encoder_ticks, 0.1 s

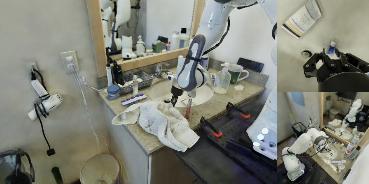R joints -15 51 7 -130 -16 187 -34, 499 -7 -117, 14 10 -98, -62 79 -1, 49. Camera -99 622 503, 72 -46 -51, -54 -84 -1
1878,2623,2132,570,1869,4180,1657,49

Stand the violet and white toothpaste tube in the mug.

1867,2578,2149,548,1869,4148,1659,48
